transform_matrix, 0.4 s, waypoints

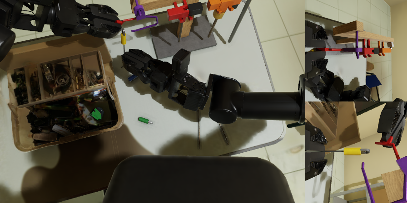R 478 31 100, 74 65 -14, 59 -74 -32, 3. L 515 43 232, 4 -81 -59, -100 -2 -3, 7. Camera 156 24 780, 23 -5 -97, -23 -97 0
right matrix: 0.315 0.591 0.743 0.478 -0.154 -0.741 0.654 0.031 0.937 -0.320 -0.142 0.100; gripper: 0.003
left matrix: -0.014 -0.999 0.037 0.515 -0.588 -0.022 -0.809 0.043 0.809 -0.033 -0.587 0.232; gripper: 0.007

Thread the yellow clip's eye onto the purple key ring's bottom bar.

right matrix: 0.316 0.590 0.743 0.478 -0.153 -0.741 0.654 0.026 0.936 -0.320 -0.144 0.097; gripper: 0.000
left gripper: 0.000
